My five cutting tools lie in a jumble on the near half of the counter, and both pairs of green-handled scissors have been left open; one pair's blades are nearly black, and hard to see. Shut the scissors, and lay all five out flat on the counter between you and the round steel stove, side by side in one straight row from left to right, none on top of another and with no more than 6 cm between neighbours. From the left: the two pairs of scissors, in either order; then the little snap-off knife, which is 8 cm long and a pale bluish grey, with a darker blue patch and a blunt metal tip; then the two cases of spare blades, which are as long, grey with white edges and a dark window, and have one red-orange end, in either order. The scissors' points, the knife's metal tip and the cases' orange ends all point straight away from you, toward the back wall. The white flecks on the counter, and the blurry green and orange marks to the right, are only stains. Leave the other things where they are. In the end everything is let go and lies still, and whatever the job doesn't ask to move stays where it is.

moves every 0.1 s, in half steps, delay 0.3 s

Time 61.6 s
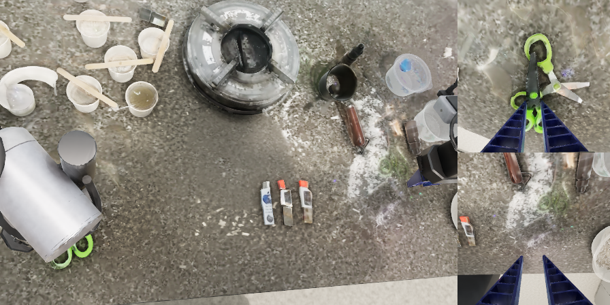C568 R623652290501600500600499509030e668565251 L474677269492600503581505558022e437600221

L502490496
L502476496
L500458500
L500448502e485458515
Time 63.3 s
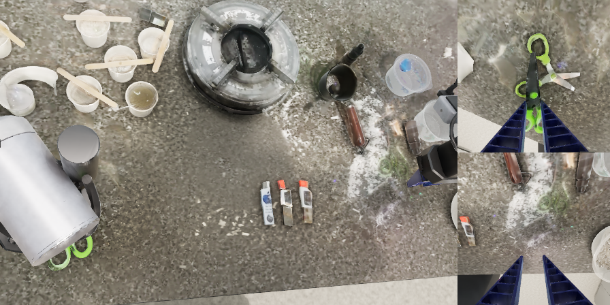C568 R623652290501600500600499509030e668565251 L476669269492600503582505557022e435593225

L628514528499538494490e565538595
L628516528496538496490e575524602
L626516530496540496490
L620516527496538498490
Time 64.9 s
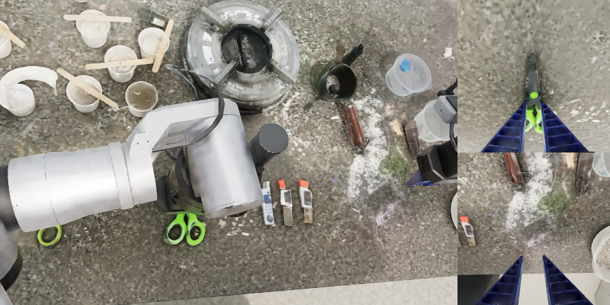C568 R623652290501600500600499509030e668565251 L525678279500600500600500509022e464603260

L500500500500500500540
L502484500500500500540
L500468500500500500540e494470518
L492454503502508500528e484456521
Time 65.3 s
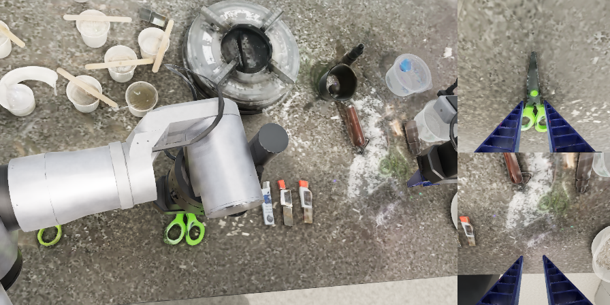C568 R623652290501600500600499509030e668565251 L524678279500600500600500509041e464603260

L480450504502516500513
L448468501500540500500
L419486502500560500500
L396498498500572500500
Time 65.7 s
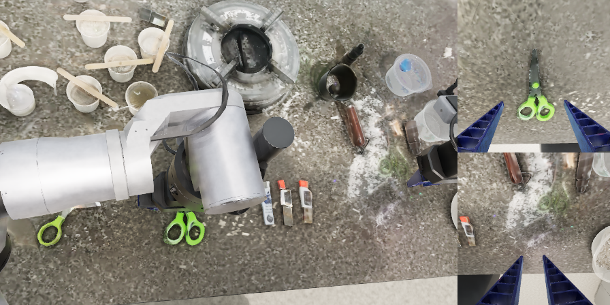C568 R623652290501600500600499509030e668565251 L523671279500600500600500506091e461597261

L386502493500580500500
L382502493500580502500
L384500493500582502500
L388500493500576500500
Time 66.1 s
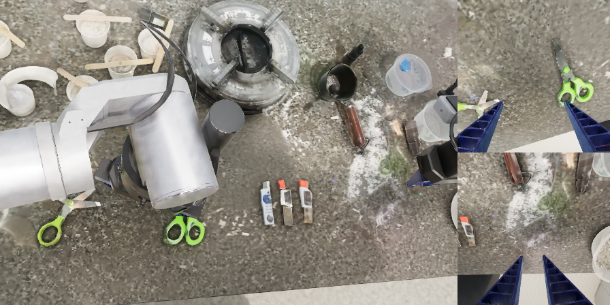C568 R623652290501600500600499509030e668565251 L505668280500600501591500458092e449587256

L394502492498570500500
L424502495498550502500
L452502497500528502500
L482500496500512500500
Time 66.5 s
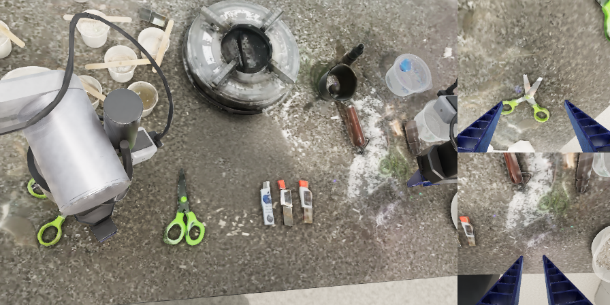C568 R623652290501600500600499509030e668565251 L481668280500600501550501413092e436575244

L492502495
hold
hold
hold
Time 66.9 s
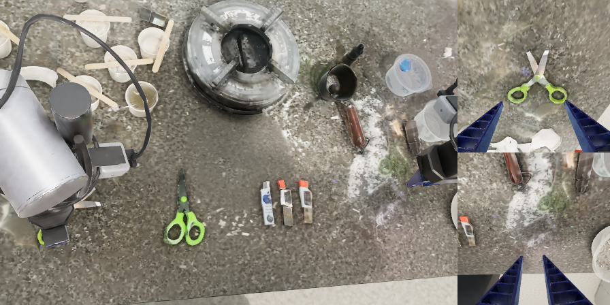C568 R623652290501600500600499509030e668565251 L472668279500600501533501406092e433571239

hold
L504510498
L506522501
L504534500500502500500
L502540500
L502534498
L500526498
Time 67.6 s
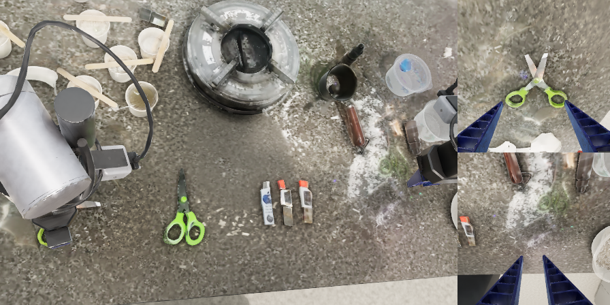C568 R623652290501600500600499509030e668565251 L473671279500600501532501405092e434573239

L500518500
L500512500
L500506500
hold
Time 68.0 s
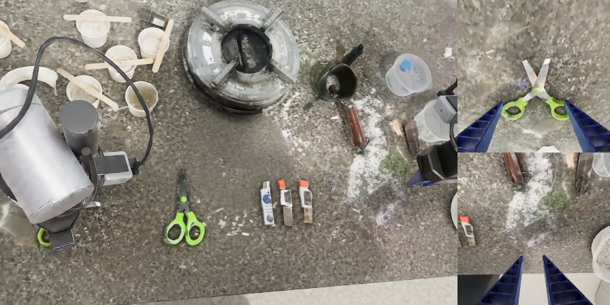C568 R623652290501600500600499509030e668565251 L473678279500600501532501405092e435576240

hold
hold
L500500500500500500460
L500500500500500500460
L498500500500500500460
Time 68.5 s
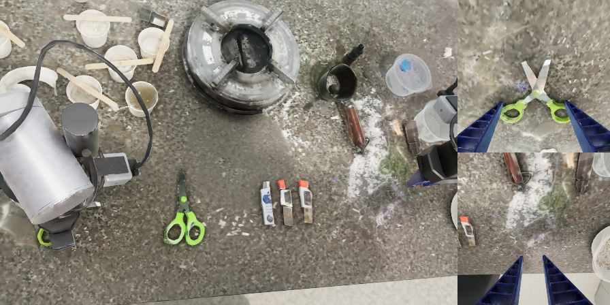C568 R623652290501600500600499509030e668565251 L473679279500600500532501405092e435577240

L498500500500500500460
L498500500500500500470
L498500502500500500485
L498500500500500500489
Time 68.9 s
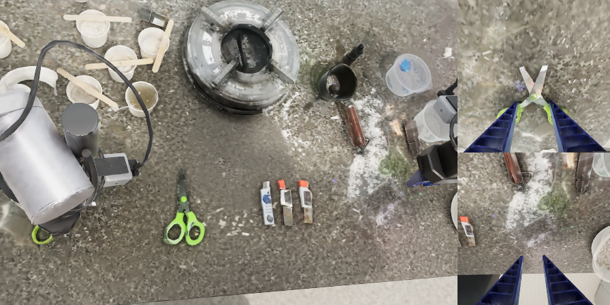C568 R623652290501600500600499509030e668565251 L474679279500600500532500405040e435577240

L498500500500500500490
L498486500500500500489
L498472500
L502456502
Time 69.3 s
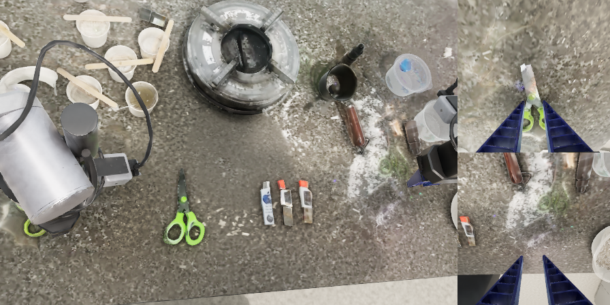C568 R623652290501600500600499509030e668565251 L474679279500600500532500405028e435577240

L504446504
L504466504
L504488504
hold
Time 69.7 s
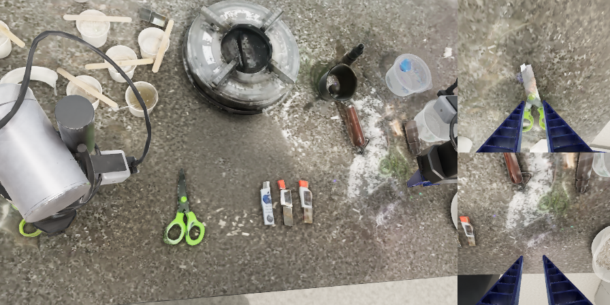C568 R623652290501600500600499509030e668565251 L473673278500600500532500405028e434574239

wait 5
L518500500500492500490
L534502501500484500490
L576506505500468498490
L604508506500452500490
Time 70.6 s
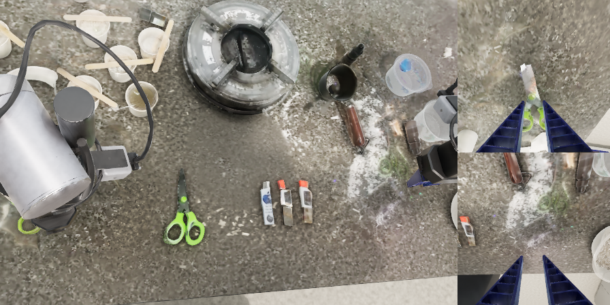C568 R623652290501600500600499509030e668565251 L474670279500600500533500406028e434573240

L626510508502450498490
L628510508502446500490
L628512506500444500490e587582556
L628512506500444500490e596576549
